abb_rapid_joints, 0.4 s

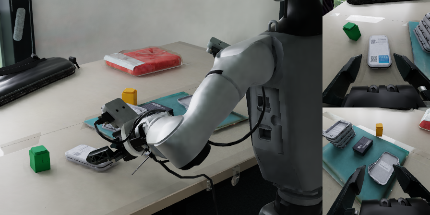R joints -28 -39 4 -24 43 71 10, 334 -103 70, 63 48 -61, 59 -81 -2, 63. L joints 11 62 -15 -30 -69 9 46, 263 250 32, 84 23 -50, 27 -96 0, 73. Camera -626 849 550, 71 -60 -37, -65 -76 0
T_ROB_R: MoveAbsJ [-28.4,-38.8,3.6,-23.9,42.6,70.8,9.6], vmax, fine, tool0;
T_ROB_R: g_MoveTo 63.0;
T_ROB_L: MoveAbsJ [11.2,61.8,-15.3,-30.4,-69.4,8.6,46.2], vmax, fine, tool0;
T_ROB_L: g_MoveTo 72.7;

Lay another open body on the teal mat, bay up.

T_ROB_L: MoveAbsJ [11.8,67.1,-10.6,-36.2,-76.7,10.4,49.9], vmax, fine, tool0;
T_ROB_L: g_MoveTo 72.8;
